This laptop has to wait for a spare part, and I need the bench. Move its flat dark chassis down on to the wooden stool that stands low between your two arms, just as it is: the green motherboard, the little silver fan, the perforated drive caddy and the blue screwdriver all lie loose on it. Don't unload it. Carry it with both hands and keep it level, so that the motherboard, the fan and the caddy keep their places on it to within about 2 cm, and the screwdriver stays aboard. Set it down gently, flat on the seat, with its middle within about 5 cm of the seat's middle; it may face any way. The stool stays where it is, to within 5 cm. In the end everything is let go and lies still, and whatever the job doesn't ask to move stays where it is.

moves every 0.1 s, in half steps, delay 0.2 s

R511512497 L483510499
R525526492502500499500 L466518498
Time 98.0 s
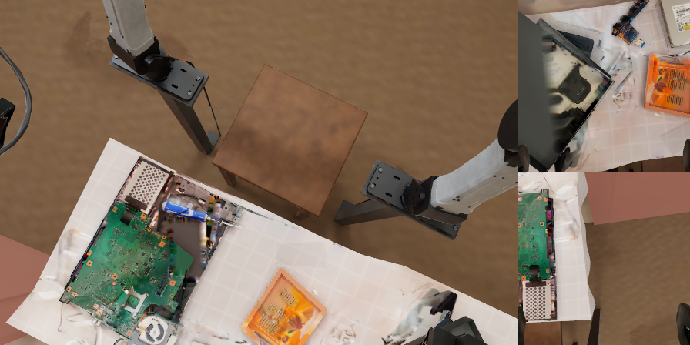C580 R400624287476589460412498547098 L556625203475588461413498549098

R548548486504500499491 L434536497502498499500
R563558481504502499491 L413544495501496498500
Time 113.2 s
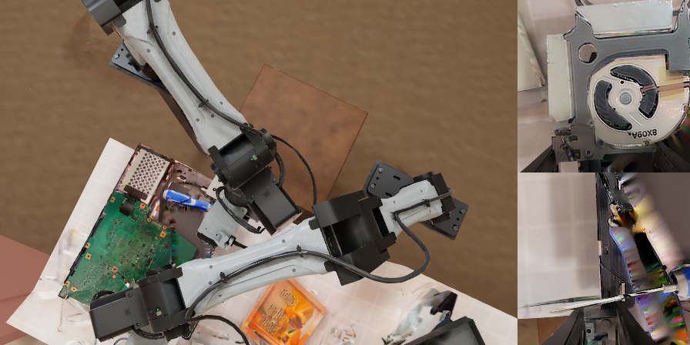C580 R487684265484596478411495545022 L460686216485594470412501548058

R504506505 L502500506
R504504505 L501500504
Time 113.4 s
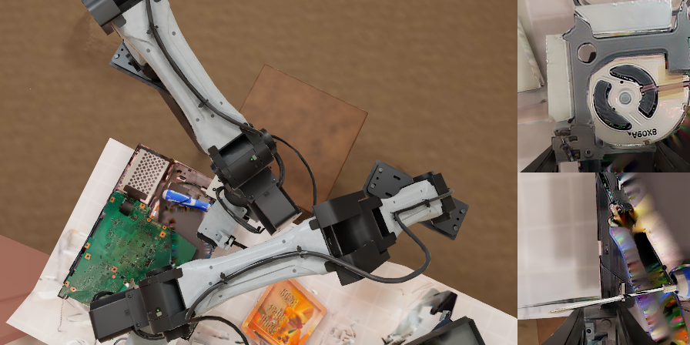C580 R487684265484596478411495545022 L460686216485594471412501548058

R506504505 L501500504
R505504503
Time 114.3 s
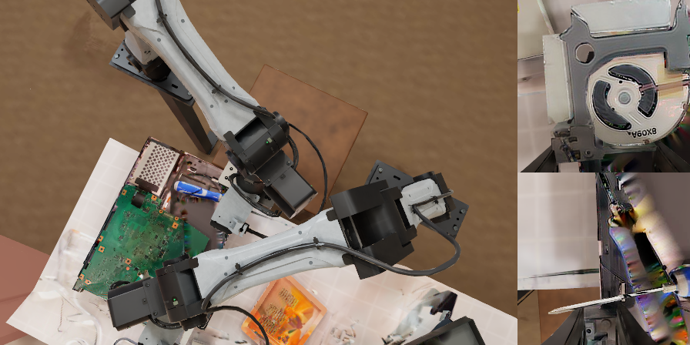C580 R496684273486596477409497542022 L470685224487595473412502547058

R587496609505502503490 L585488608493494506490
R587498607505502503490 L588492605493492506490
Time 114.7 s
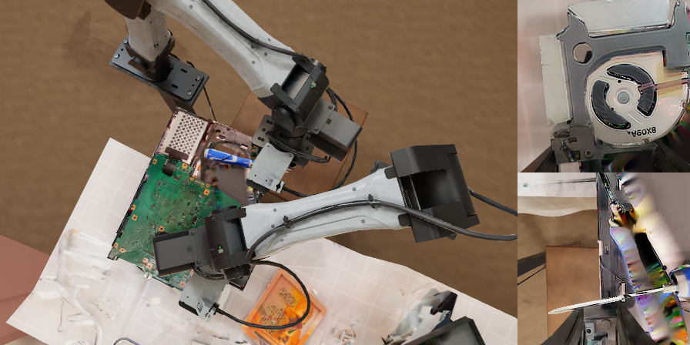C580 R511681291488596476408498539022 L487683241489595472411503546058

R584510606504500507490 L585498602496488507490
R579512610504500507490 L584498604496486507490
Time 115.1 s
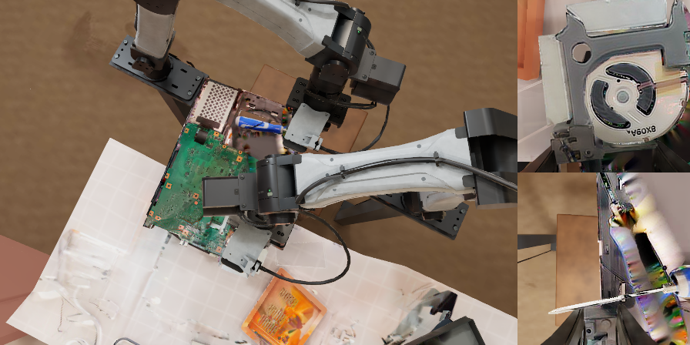C580 R526680307489596476407499537022 L503681257489595471410504544058

R572516620505496509490 L583504609497482509490
R568524622507496508490 L580510612497480509490
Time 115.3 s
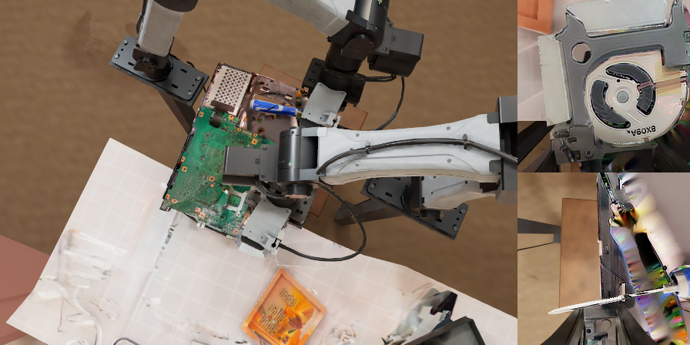C580 R533680316490596475406499535022 L511680266490595470410504543058

R562530623507496508490 L575516611497480511490
R552556618505496511490 L565542606495478512490
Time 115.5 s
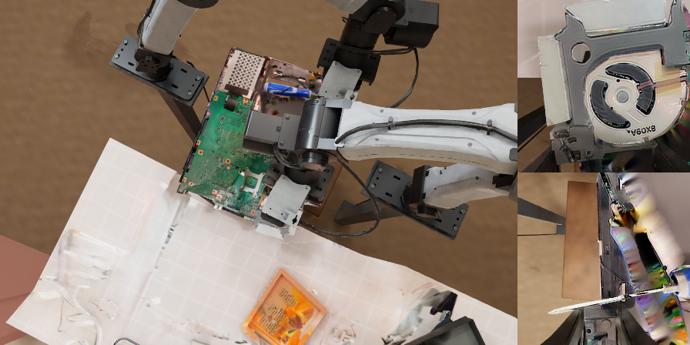C580 R540680326491596474406500533022 L519680275491595470409505542058

R544580612506496513490 L557564600496478514490
R526618586506498513490 L533600576496480516490
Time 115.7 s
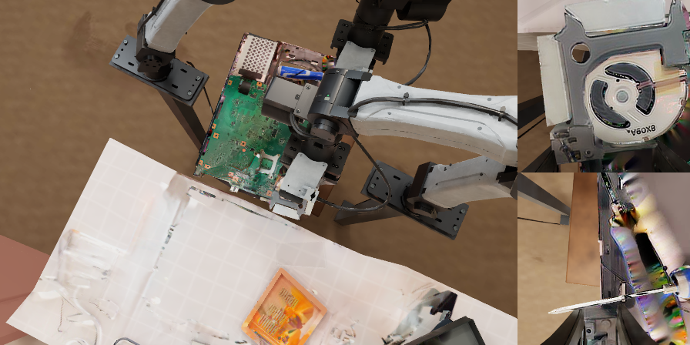C580 R547681336493596474405502531022 L526681284493595470409506541058

R511646564507502515490 L512630555496484516490
R495668539507504515490 L492652530494486516490
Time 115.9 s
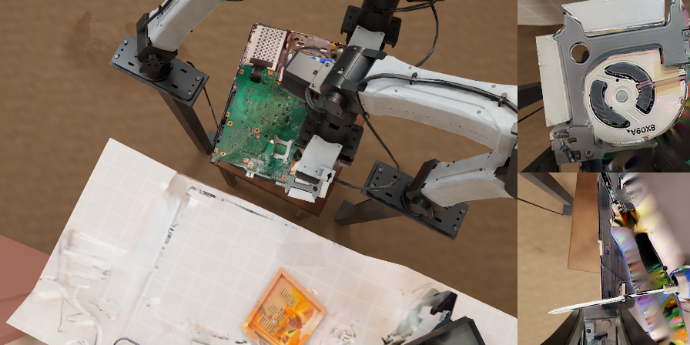C580 R551686343494596474404502528022 L532686291494595470408506539058

R489676524505504515490 L482658518495486518490
R482678516505502515490 L481662508498486520490
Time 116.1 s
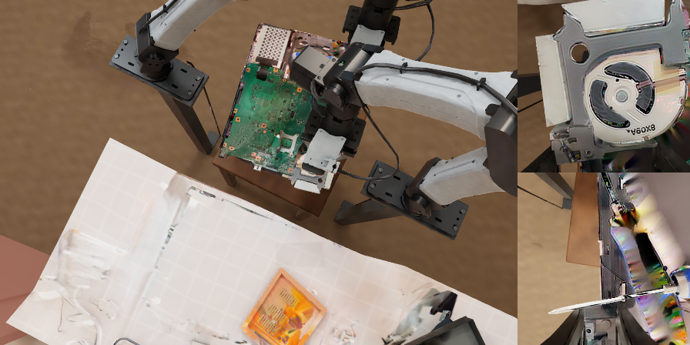C580 R553697346494596474404502529022 L534697294494595470408507539058

R481676512506502513490 L482662501498484520490
R483676507506502513490 L486662496498484521490
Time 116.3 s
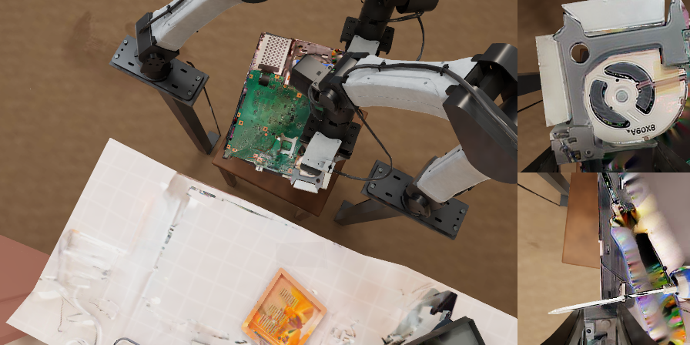C580 R554709347494596474404502529022 L534709295495595469409508540058

R485674505506502513490 L489660493498484521490
R488674502506502513490 L495660489498484521490
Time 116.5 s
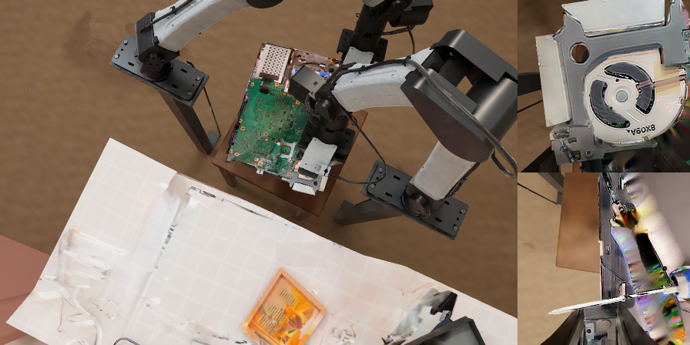C580 R554721347494596474404502529022 L535720295495595469409509540058

R489672499505502511490 L498656486498484521490
R487658498505502511490 L497644484498484521490
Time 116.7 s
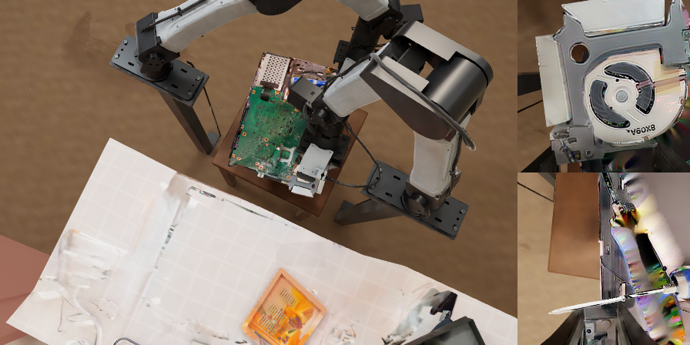C580 R555733347494596474404501529022 L535733295495595469409509540058

R485646498505502511490 L497630484498484521490
R480626502504504513490 L492610488498484521490
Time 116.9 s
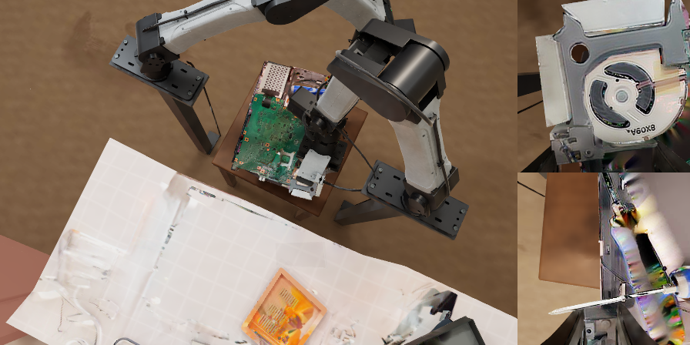C580 R557745346494596474404502529022 L537744294496595469409509540058

R476616503504504513490 L488598489498484521490
R472598504504502513490 L488580487498484521490
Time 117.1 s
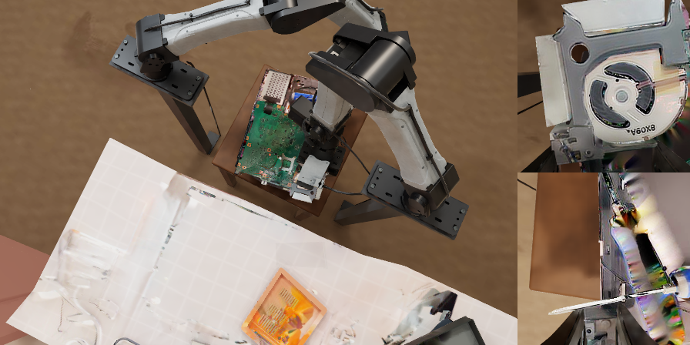C580 R557754345494596474404502529022 L538753294496595469409509540058

R468586504503502511490 L488568487498482521490
R468572504505502511490 L489554485496482520490
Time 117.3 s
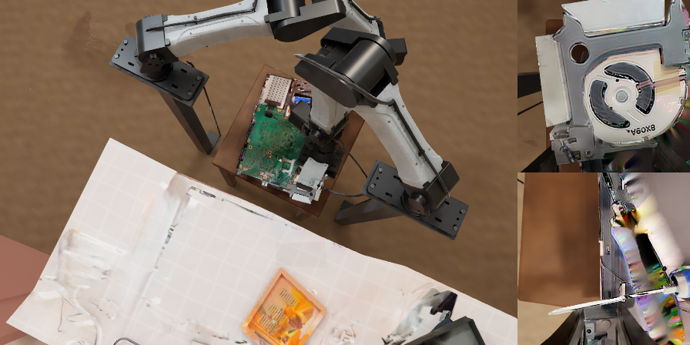C580 R558760345494596474404501529022 L538760294496595469409509540058

R468564504503502511490 L491546484496482520490
R471560500503502510490 L492538481495482518490
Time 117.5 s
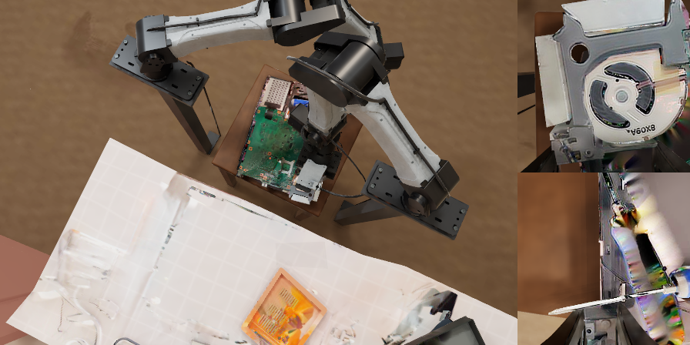C580 R557763346493597475404500529022 L538763294495595470409508540058

R475556499502502508490 L498536480494482516490
R479550500502504506504 L500530479494484514504
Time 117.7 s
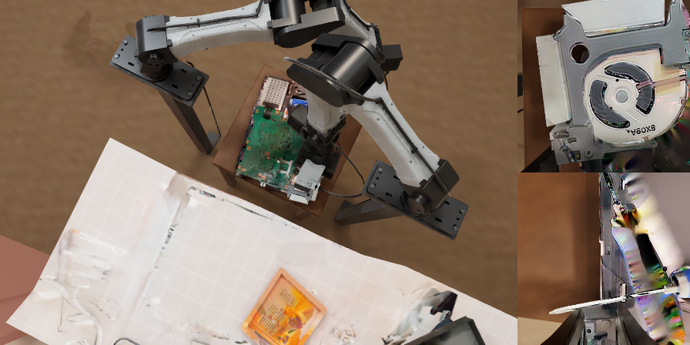C580 R556765346491597476404498529022 L537765295493595470409506540058

R483548499 L503526476494484514500
R485544498501504502524 L505522475495484512514
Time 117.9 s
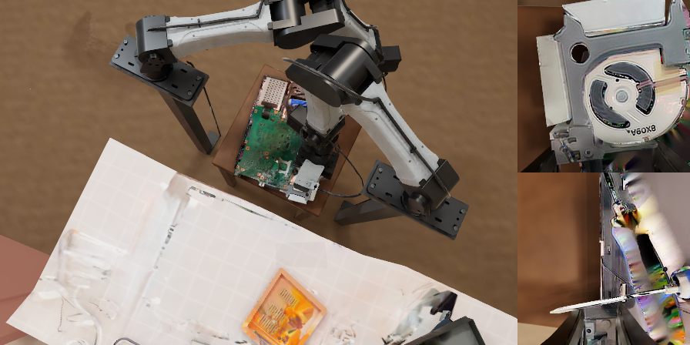C580 R556766346490597476404497528022 L536766295492595469409505540058

R485542498501504502523 L505520475495484512511
R481540499501506502515 L508518470493482512507
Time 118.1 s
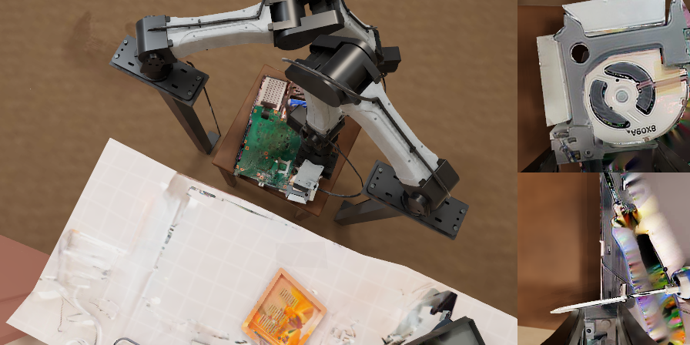C580 R556766346490596475404497527030 L536767296492595471409504540062

R475540508506510505500 L518516457488482508500
R472542513506512505500 L525514451485482507500
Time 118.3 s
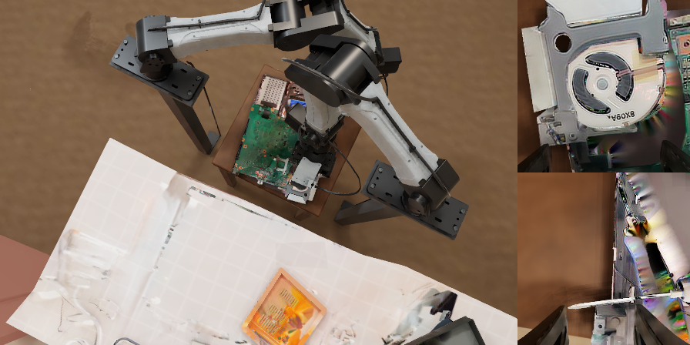C580 R557766344492596473403499525044 L533767299489596475409501541069

R473538514506512505500 L525514451485482505500
R480500518507510504500 L522484456485484505500
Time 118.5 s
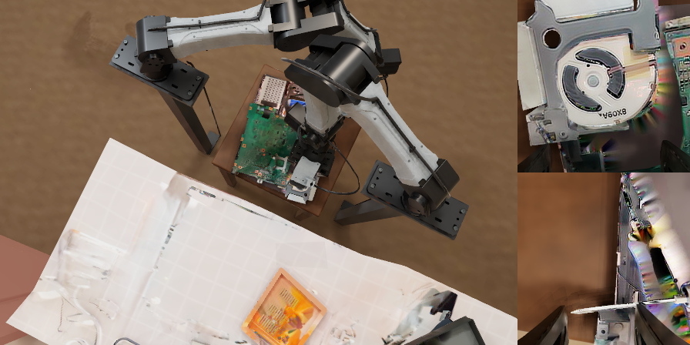C580 R556768344491596473403498525044 L533768299489596475408500540069

R500500500500500500500 L500500500500500500500
L500500500500500500500
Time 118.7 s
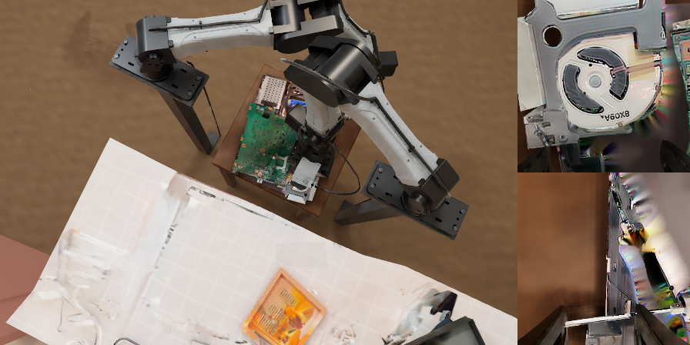C580 R555769344490596473403498526044 L533768298488596475408498538069

hold
L504500493
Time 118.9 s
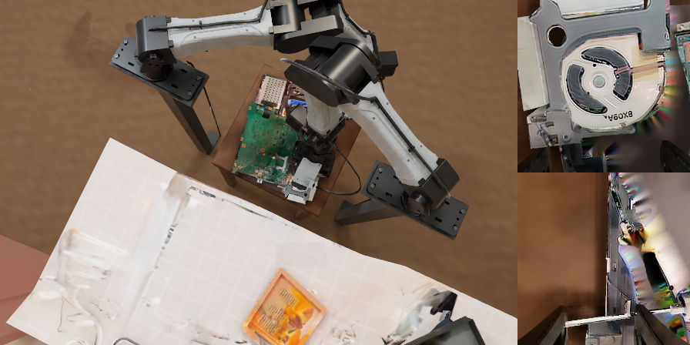C580 R555769344490596473404498526044 L533768299488596476408498540069

L504500493498494501500
R502486508 L507486494498494501500
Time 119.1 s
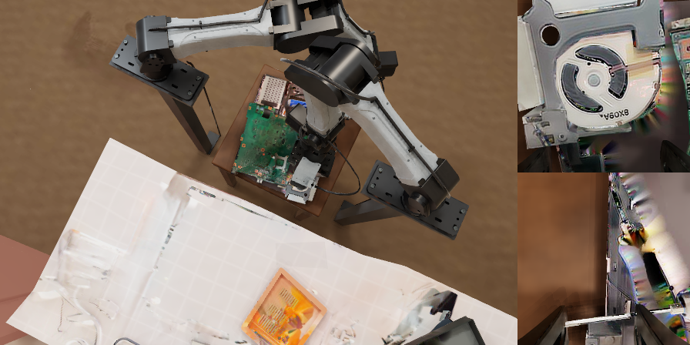C580 R555769344490596473403498526044 L533768299488596476409499541069

R504472513 L508472493498494501500
R505444517 L508444491
R508416519 L514420490
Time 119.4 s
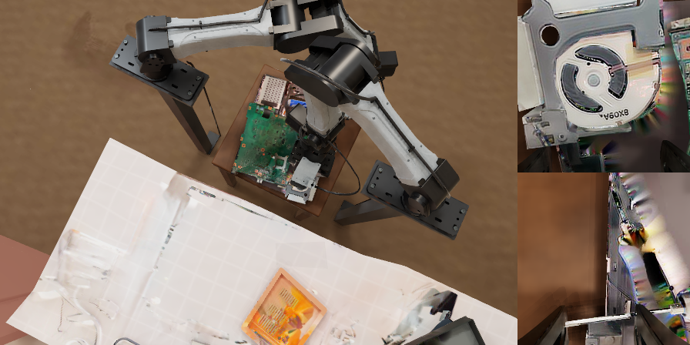C580 R555769344490596473403498526044 L533768299488596476409498541069

R511388524 L517406487498494499500
R523370527 L521404481495494497500
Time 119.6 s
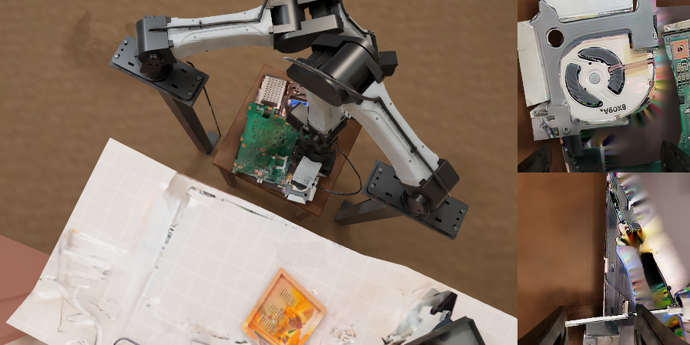C580 R554768344488595472403496526044 L533762299486596477409497541069

R521394521501504496500 L523436479494494495500
R508430514 L525466478492494494500
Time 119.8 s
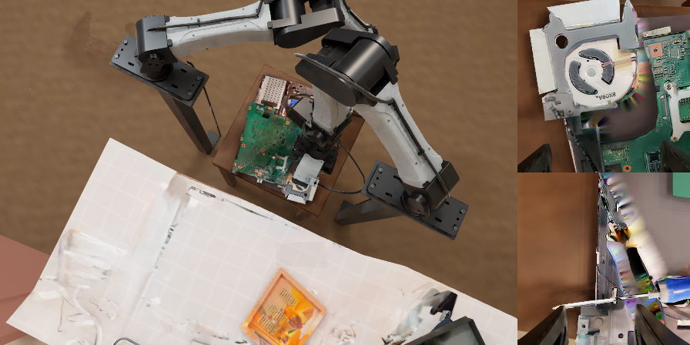C580 R556760346489596472403496525044 L533754299485597479409495541069

R496464507 L525490478491494492500
R489478505 L523496479491494492500
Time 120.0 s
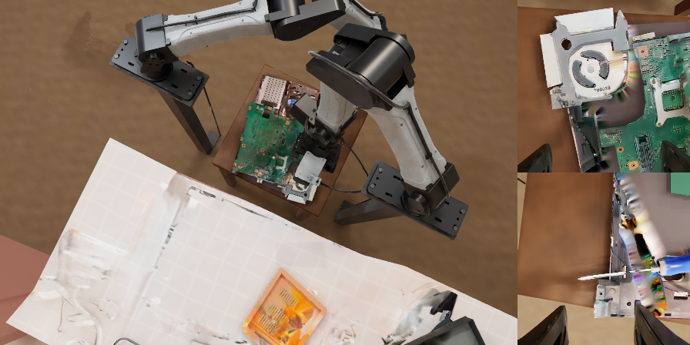C580 R558754347492596473403499525044 L533751299485597479409495541069

R493478506 L520496482494494493500
R497480505 L518496482494494495500
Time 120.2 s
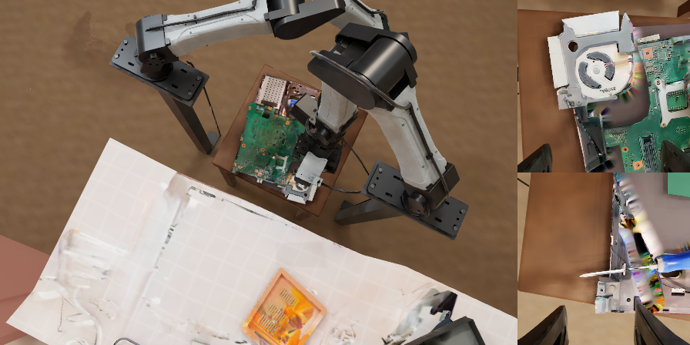C580 R557754347490596472403497526044 L534751298486596478409496541069

R504480505 L514496485495494497500
R508482506 L508496491
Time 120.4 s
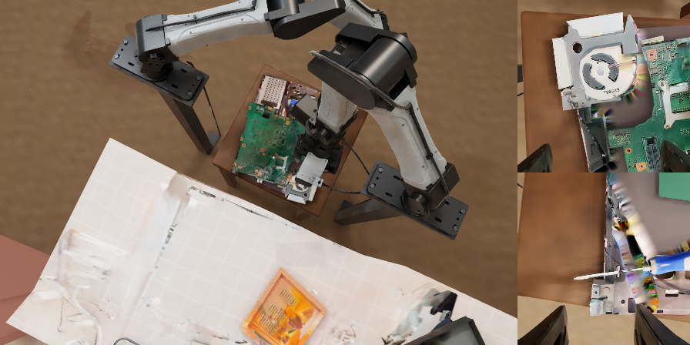C580 R556753347488595472404496526044 L535751298487596477408497540069

R509488503 L505496496
R505496503
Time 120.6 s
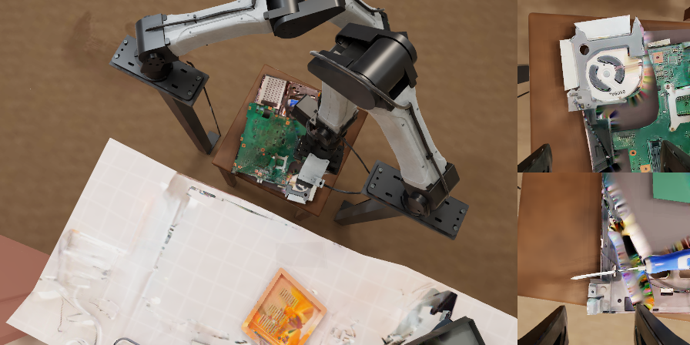C580 R556752347489595472404496527044 L536750297488596476408498539069

L496498501
L496498501
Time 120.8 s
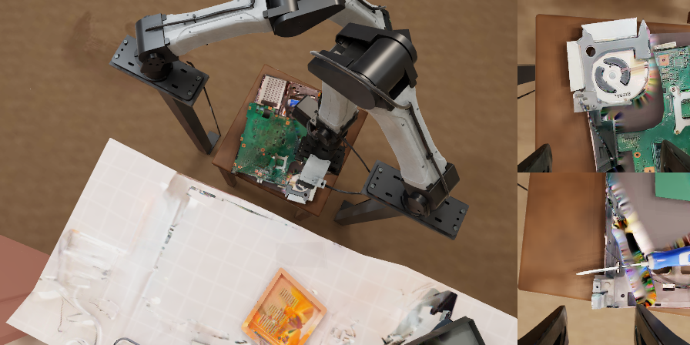C580 R557751347490596472404497527044 L536750296489596475408499538069

L496498501
L496498501
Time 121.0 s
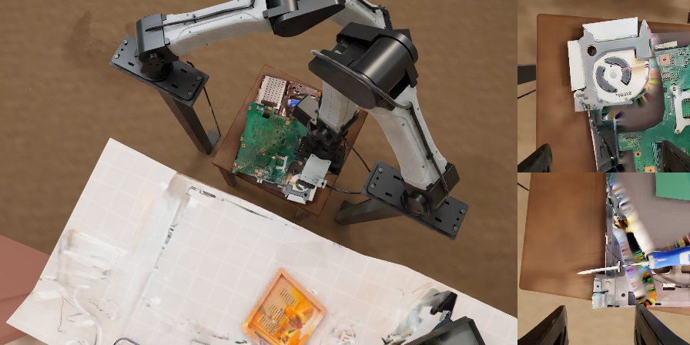C580 R557751347490596472404497527044 L536750297488596475407499538069

L496500501
hold
hold
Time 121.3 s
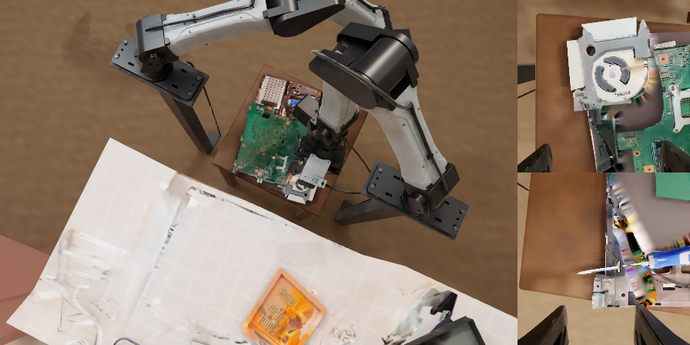C580 R557751347490596472404497527044 L536750297488596475407498538069

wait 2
R483504512504498501495
R465504521507496502495
R443500534509494503489
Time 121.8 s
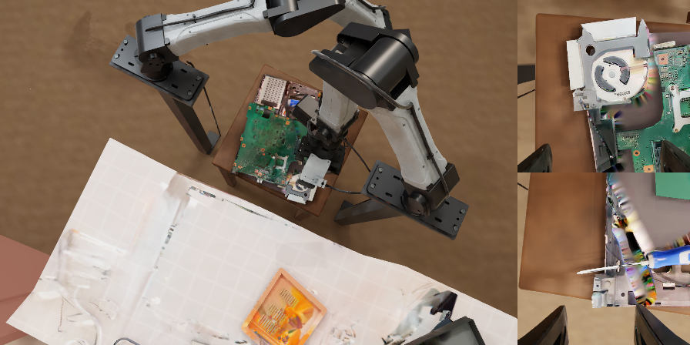C580 R556751347489596473404497527043 L536750297488596475407498538069

R444494544513492500492
R463490543513492496495
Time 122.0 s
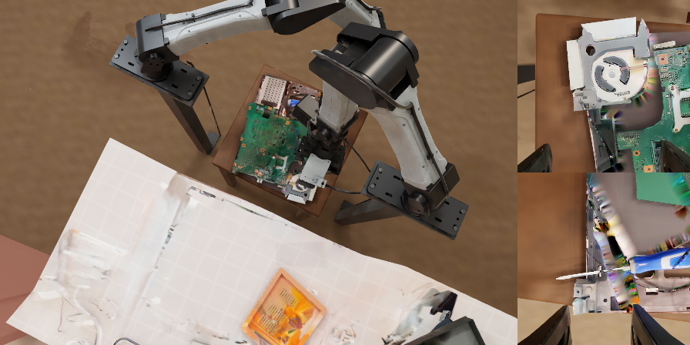C580 R549752349485595474404491526037 L536750297488596475408498538069

R464494540515494493490
R457498536517494493490
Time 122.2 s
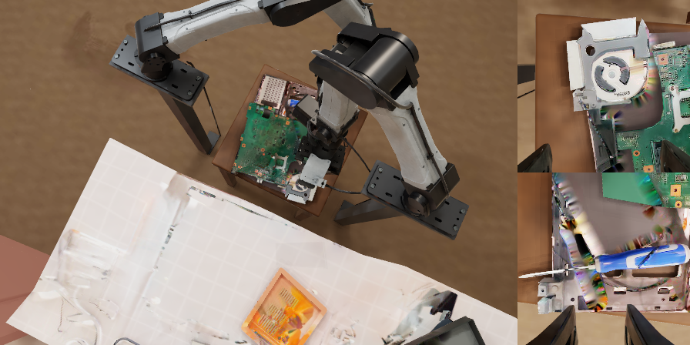C580 R542752352483596476403489523033 L536750297488596475408498538069

R440500535518494497494
R437502534518492497489
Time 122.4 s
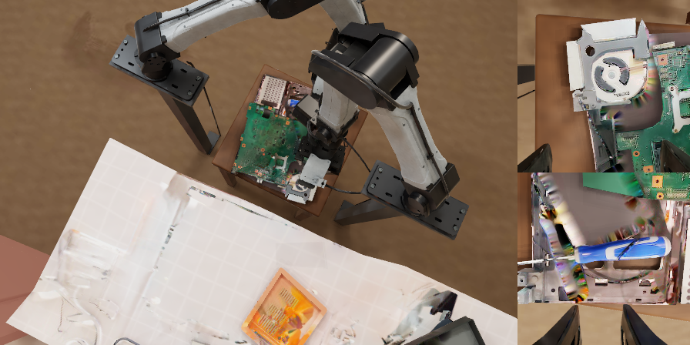C580 R537751354483596479403488522024 L536750297488596475408498538069

R443502532518492497490
R442502530518492497495
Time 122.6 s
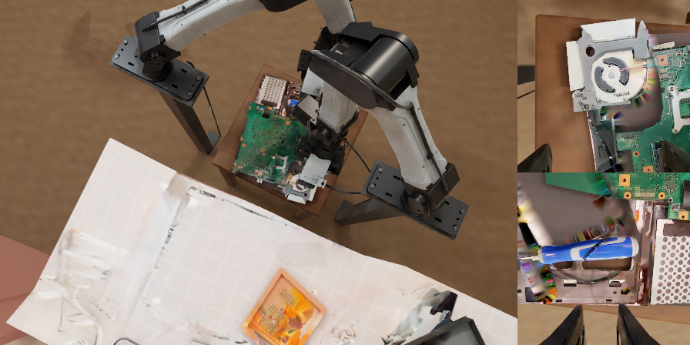C580 R530751356481597482403485520018 L536750297488596475408498538069

R442504522518492497493
R438504515515494495493
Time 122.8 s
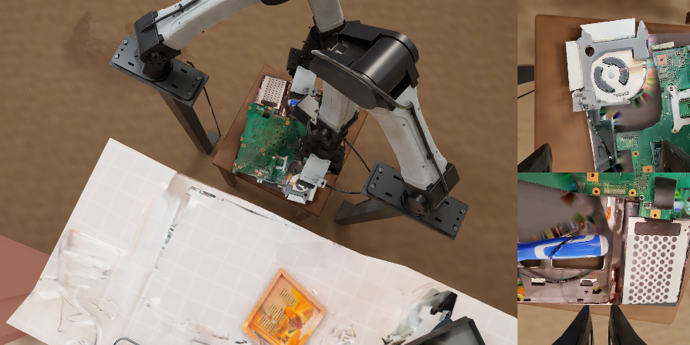C580 R523751357480597485403483518014 L536750297488596475408498538069

R436506509513494496500
R437506500510494493496
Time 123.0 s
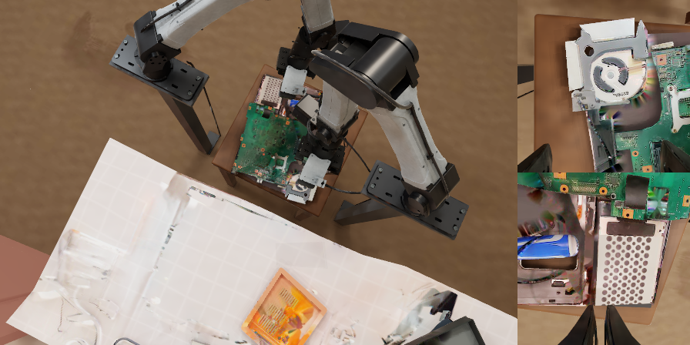C580 R515751358479597488403481517004 L536750297488596475408498538069

R440508495508496491500
R441508491505496490500
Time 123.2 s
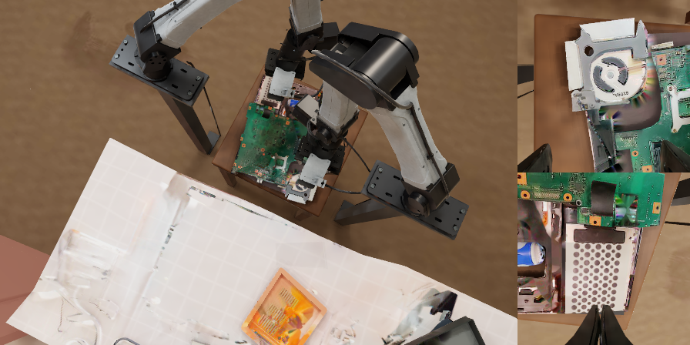C580 R508751357478597489403480515000 L536750297488596475408498538069

R472508496505498490500
R476512489505498490500
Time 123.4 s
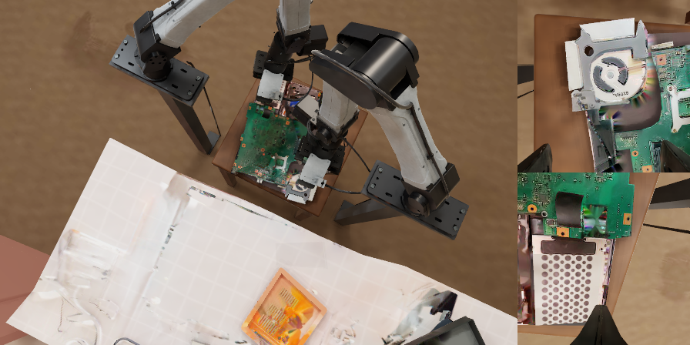C580 R500751356477597490403479515000 L536750297488596475408498538069

R471518481505498488500
R451520469503498491500
